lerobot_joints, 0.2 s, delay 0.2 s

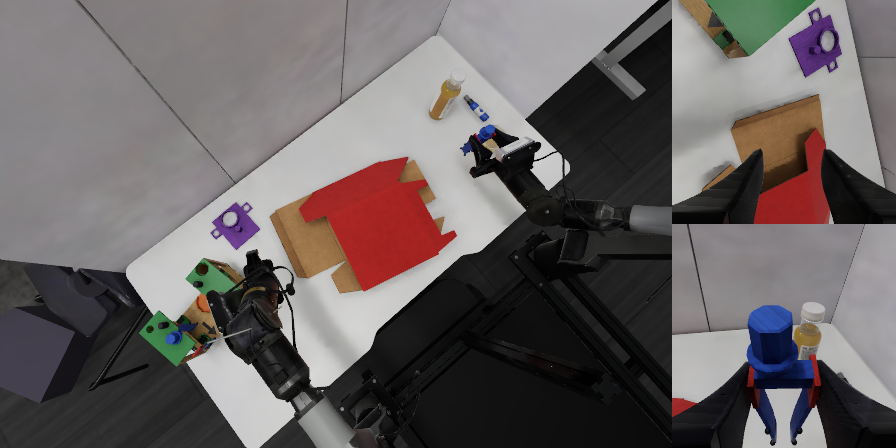R joints 30 73 -25 66 -47 -49, 341 -289 229, 94 -23 -26, -22 -97 8, 43. L joints 0 92 -85 -10 64 -63, 393 288 250, 38 -15 -91, 84 -36 41, 41. Camera 280 197 948, 15 -13 -98, -62 -78 1
{"right_j1.pos": 30.0, "right_j2.pos": 73.2, "right_j3.pos": -24.7, "right_j4.pos": 66.0, "right_j5.pos": -47.0, "right_j6.pos": -49.3, "right_grip.pos": 43, "left_j1.pos": 0.0, "left_j2.pos": 92.1, "left_j3.pos": -85.2, "left_j4.pos": -10.1, "left_j5.pos": 64.4, "left_j6.pos": -62.6, "left_grip.pos": 42}

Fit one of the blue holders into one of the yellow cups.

{"right_j1.pos": 20.0, "right_j2.pos": 73.6, "right_j3.pos": -25.4, "right_j4.pos": 70.5, "right_j5.pos": -46.7, "right_j6.pos": -48.8, "right_grip.pos": 0, "left_j1.pos": 4.2, "left_j2.pos": 95.0, "left_j3.pos": -88.4, "left_j4.pos": 2.0, "left_j5.pos": 64.2, "left_j6.pos": -59.1, "left_grip.pos": 42}
